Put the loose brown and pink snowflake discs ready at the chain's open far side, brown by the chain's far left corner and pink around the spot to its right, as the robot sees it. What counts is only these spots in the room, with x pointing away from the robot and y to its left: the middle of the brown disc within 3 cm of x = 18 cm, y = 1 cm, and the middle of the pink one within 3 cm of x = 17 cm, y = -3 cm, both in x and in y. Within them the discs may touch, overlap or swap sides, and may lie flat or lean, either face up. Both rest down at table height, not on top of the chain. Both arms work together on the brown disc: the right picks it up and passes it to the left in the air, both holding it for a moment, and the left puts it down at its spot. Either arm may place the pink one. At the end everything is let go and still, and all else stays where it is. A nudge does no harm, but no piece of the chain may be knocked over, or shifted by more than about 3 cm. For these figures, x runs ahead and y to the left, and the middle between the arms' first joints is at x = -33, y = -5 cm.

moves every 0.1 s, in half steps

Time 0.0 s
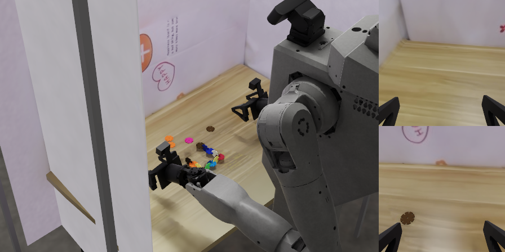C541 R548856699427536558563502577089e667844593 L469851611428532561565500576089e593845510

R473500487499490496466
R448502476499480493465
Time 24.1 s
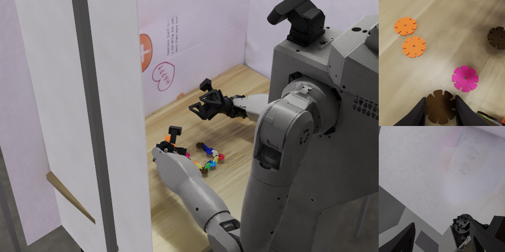C541 R506830666427453450441581509059e649846659 L490882653516572567598500478031e541851526

Re502496509 L504502502
L504502502
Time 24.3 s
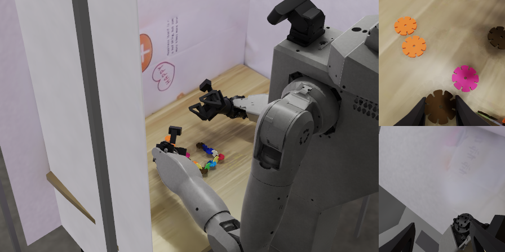C541 R506830665427453450442581509059e649845660 L490882653516572567598499478031e541851526

L503502503
L503500503
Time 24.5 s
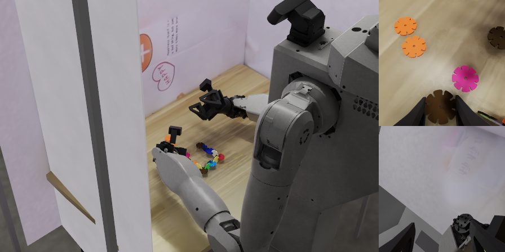C541 R506830666427453450442581509059e649845660 L490882653516572567597500478031e541851526

hold
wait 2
L501494502500500500515
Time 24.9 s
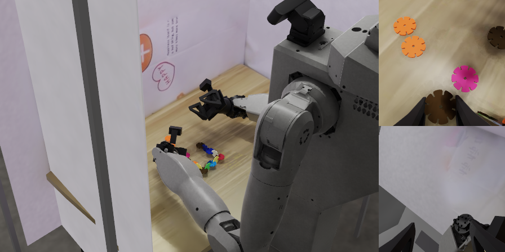C541 R506830666427453450442581509059e649845660 L490882653516572567597500478033e541851526

L501488502500500500515
L495460488501500502511
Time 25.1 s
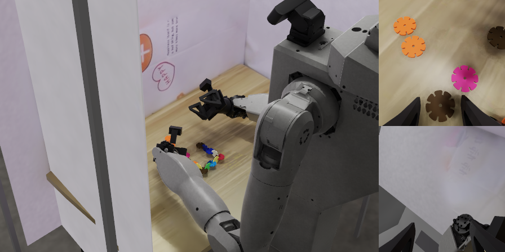C541 R506830666427453450441581509059e649845660 L490881653516572567597499478044e541851526

L490434477
L481424463
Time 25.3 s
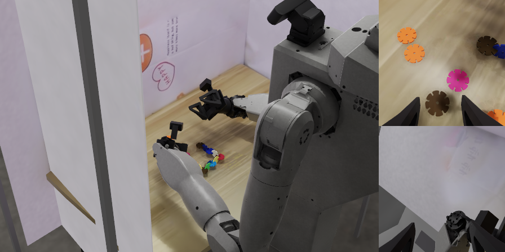C541 R506830666427453450441581509059e649845660 L490874651516572568597500477045e540851524

L469434452
L471444445
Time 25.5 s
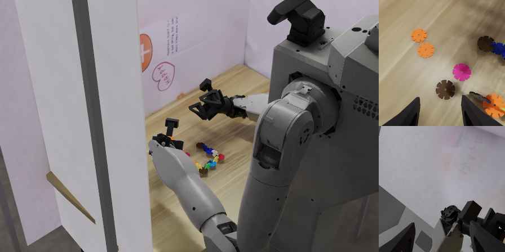C541 R506830666427453450441581509059e649845660 L486867647515572568597501477045e537850521

L476448442
L486470462e496496480
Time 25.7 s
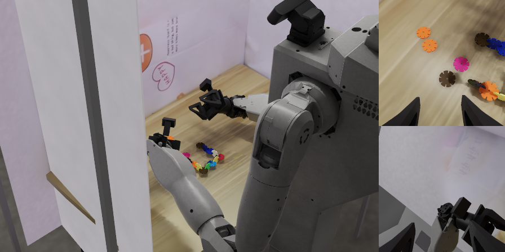C541 R506830666427453450441581510059e649845660 L484863641515572568597501477045e535849518

L494490484e505500496
L506502500
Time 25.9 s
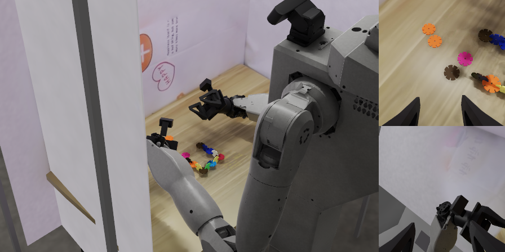C541 R506830666427453450441581510059e649845660 L482862640514572568598502478045e535849517

L511502504
L504502499
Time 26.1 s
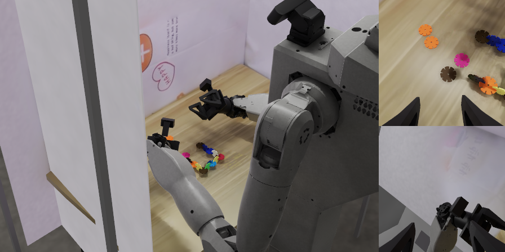C541 R506830666427453450441581510059e649845660 L484862640515572568597501478045e536849517

hold
hold
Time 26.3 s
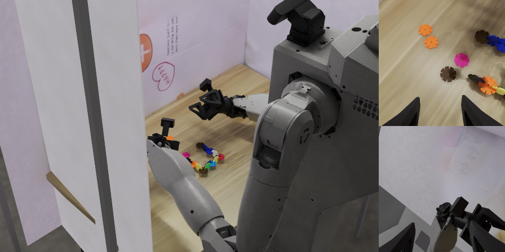C541 R506830666427453450441581510059e649845660 L484862640515572568597501478045e536849517

hold
hold
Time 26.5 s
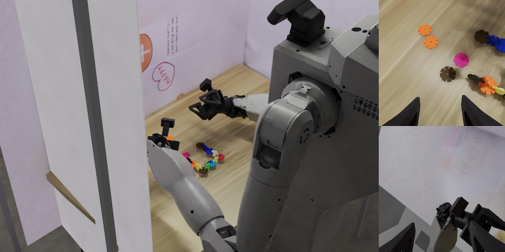C541 R506830666427453450442581510059e649845660 L484862640515572568597501478045e536849517

hold
hold
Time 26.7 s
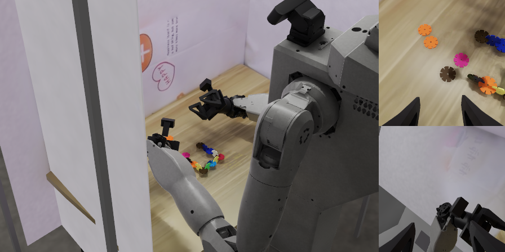C541 R506830666427453450442581510059e649845660 L484862640515572568597501478045e536849517

hold
hold
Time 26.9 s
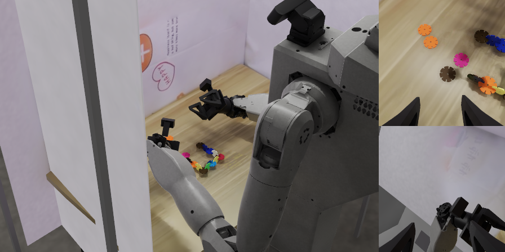C541 R506830666427453450442581510059e649845660 L484862640515572568597501478045e536849517

hold
hold
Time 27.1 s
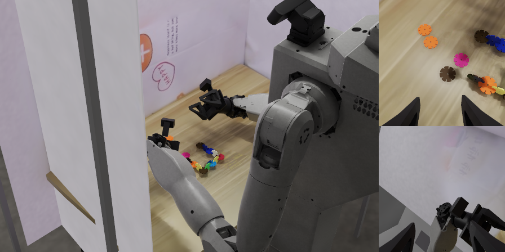C541 R506830666427453450441581510059e649845660 L484862640515572568597501478045e536849517

hold
hold
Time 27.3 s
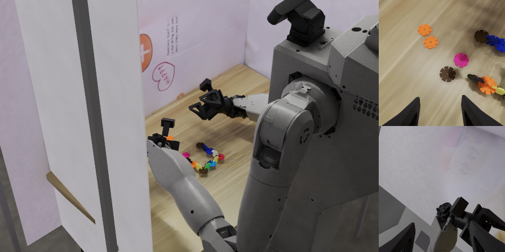C541 R506830666427453450442581510059e649845660 L484862640515572568597501478045e536849517

done
